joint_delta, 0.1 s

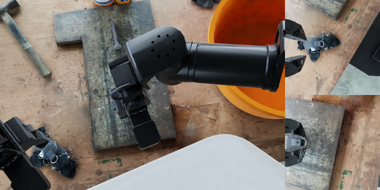R joints -67 -20 91 -89 33 -30 79, 357 4 27, 0 0 -100, -20 98 0, 19. L joints 61 106 36 -139 -17 9 -66, 280 247 113, 0 1 -100, -51 86 0, 32. Camera 144 12 839, 30 -5 -95, -17 -99 0

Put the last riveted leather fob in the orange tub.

R491492490480481505520481 L500500500500500500500501
